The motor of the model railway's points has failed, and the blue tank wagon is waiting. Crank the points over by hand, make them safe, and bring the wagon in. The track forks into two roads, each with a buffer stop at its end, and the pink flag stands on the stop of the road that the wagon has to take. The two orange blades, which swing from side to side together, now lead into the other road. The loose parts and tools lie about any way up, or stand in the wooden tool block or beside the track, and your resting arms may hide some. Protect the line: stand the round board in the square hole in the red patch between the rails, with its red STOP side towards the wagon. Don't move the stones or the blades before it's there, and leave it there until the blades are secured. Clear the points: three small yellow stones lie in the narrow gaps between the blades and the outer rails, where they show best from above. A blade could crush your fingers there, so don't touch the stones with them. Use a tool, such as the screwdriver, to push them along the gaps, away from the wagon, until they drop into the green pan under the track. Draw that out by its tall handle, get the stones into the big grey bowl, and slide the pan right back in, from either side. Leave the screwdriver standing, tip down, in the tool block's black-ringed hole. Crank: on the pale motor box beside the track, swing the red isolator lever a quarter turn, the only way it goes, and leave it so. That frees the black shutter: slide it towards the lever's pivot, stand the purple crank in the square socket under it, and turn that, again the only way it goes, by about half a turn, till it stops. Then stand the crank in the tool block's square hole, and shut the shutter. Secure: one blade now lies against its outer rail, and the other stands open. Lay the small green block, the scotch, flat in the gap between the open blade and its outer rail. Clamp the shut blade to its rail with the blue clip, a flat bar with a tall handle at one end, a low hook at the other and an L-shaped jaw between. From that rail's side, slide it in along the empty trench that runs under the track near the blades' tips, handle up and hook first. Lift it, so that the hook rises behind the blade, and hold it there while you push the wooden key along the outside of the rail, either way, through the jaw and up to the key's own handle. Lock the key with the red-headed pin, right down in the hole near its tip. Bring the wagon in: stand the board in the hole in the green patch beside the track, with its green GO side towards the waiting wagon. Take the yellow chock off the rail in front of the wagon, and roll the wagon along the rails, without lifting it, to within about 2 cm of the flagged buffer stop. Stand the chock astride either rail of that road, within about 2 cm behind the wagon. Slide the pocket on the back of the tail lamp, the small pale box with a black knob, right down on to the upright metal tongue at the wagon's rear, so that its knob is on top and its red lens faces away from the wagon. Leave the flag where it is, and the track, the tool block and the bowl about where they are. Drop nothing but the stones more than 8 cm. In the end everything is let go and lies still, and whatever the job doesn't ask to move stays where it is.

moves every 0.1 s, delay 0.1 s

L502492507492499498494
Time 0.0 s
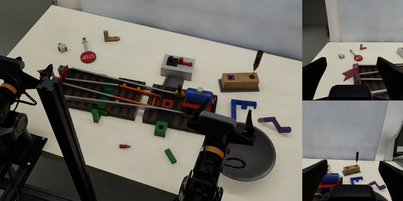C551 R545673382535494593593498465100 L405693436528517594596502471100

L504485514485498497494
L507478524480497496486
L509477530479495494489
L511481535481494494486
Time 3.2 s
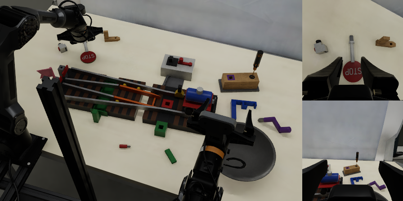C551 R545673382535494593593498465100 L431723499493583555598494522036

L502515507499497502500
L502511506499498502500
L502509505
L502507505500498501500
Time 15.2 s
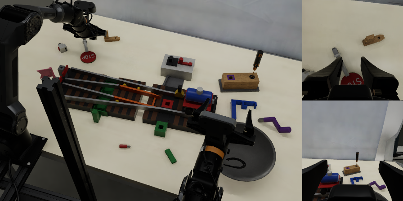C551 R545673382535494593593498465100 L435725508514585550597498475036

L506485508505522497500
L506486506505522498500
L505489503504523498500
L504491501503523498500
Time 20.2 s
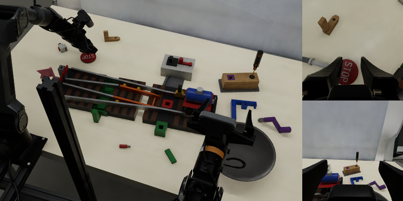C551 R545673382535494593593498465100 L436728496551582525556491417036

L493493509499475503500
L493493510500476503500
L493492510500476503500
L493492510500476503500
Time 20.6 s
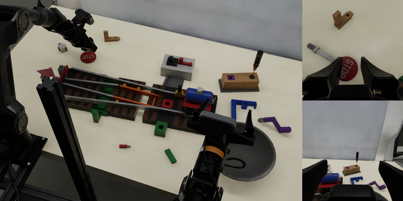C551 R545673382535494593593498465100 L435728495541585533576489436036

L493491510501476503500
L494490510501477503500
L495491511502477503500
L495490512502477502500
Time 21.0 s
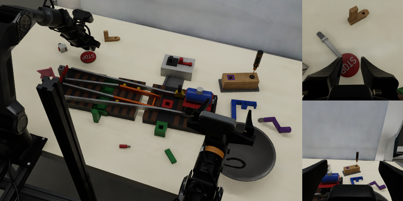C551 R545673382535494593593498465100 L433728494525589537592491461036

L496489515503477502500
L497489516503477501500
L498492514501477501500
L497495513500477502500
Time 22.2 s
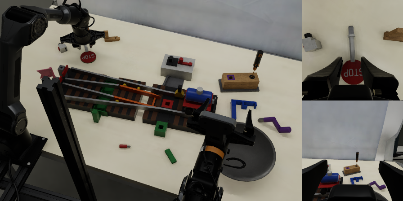C551 R545673382535494593593498465100 L431731500492592538597499523036

L502497511503496501500
L503494509504499500500
L504493508504500500500
L504493508504501500500
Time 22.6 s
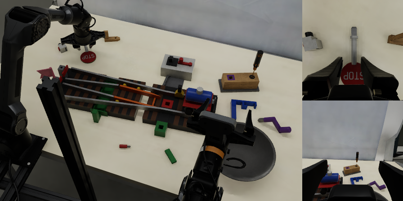C551 R545673382535494593593498465100 L430732500490592537596500527036

L504492508504501500500
L504492508504501500500
L504494507503501499500
L503496505
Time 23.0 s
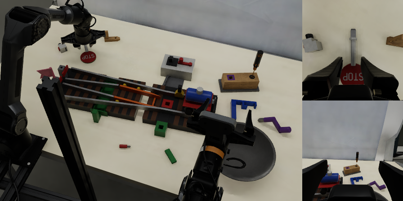C551 R545673382535494593593498465100 L431731501490592538596500527036

L502497503
L502498502
L501498502
L501499501
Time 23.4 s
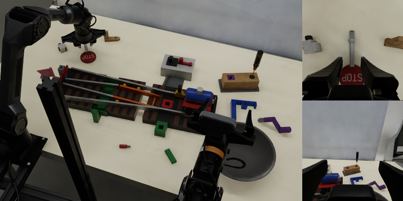C551 R545673382535494593593498465100 L431731502490591539596499527036

hold
hold
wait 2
L498506503
L497510506
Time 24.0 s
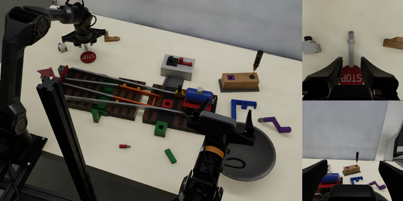C551 R545673382535494593593498465100 L431731503491591540596498527036

L496513507
L496511505
L496510504
L496510505
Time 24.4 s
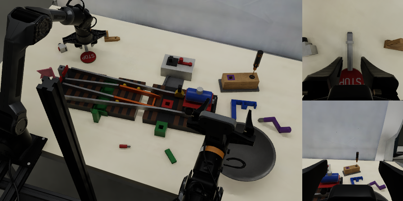C551 R545673382535494593593498465100 L431734504492591540596497526036

L496510505
L496510505
L496509504
L497509504
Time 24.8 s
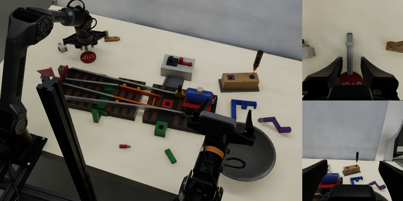C551 R545673382535494593593498465100 L431736505492591540596497526036

L497507503500499501487
L497505502500499501487
L497503501500499501494
L497503501
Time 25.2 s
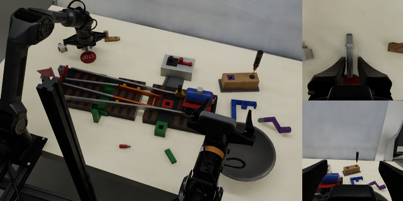C551 R545673382535494593593498465100 L431737506491591540597498526024

L497503501
L498502500
L498501500500500500493
L499501500500500500493
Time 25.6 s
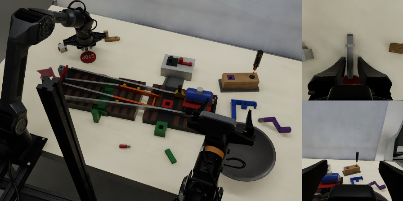C551 R545673382535494593593498465100 L431738506491591540596498526022

hold
hold
hold
hold
L500501499500500500483
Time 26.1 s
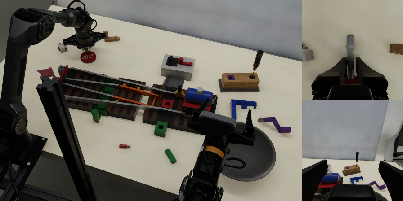C551 R545673382535494593593498465100 L430738506491591540596498526017

L500500499500500500483
L500501499500500500490
L500501499500500500490
L499501499500500500490
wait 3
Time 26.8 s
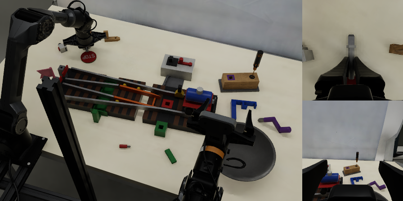C551 R545673382535494593593498465100 L430738506491591541596498527012

hold
R495489509498496495500 L500494499
R490478518495492490500 L500487499
R491477517497493490500 L500487499
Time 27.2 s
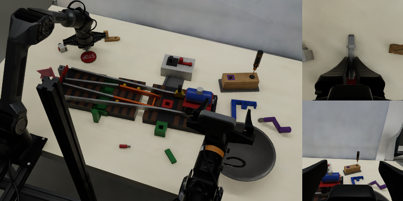C551 R544672385532497595595495468100 L430738506491591541596498526012

R490472521498493487489 L500484499
R488471525497492486489 L500481500
R488471526497491485494 L501480501
R486464533498491482491 L503470497499502499490
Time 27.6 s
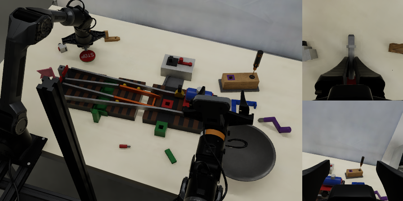C551 R541664392523498597596482478089 L430735505490591540596499526012

R485460541498491480492 L506459494499504499490
R482452547501491477489 L512449483497509497490
R480448550504491476492 L517444475494513496490
R476450551506492476489 L522446466492517495490
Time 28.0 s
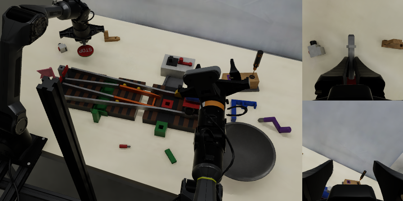C551 R536653404511498599592462489076 L430724502493592538598499521012

R473453552506492477492 L525450460490519494490
R472466545505493480490 L524458463491518494490
R472476539505493484493 L522464466492516495490
R473484535504493485500 L520468470494515495490
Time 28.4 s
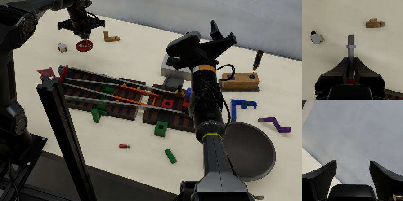C551 R526640421499492600580440496062 L435710491504596528600495504012

R482488524503496490500 L516475479496511496490
R479497522501496491494 L511483489498507497490
R475502523501495490494 L508488496500503497490
R471506528500494489500 L506490498500502498490
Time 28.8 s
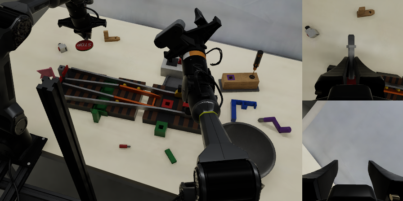C551 R517640431490494599571429503056 L438705485508597522600493495012

R478504522500496492500 L506490499
R477506521501496492494 L506490499
R474508522501495491494 L506491499
R470512524500495490500 L505493499
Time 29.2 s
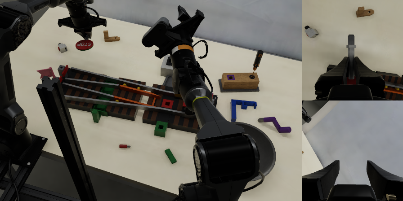C551 R509645439483498599563422509050 L438704485509597522600492494012

R477508519501496492500 L503495499
R477509517501496492495 L502497499
R474512518501496492495
R470515520501495491500
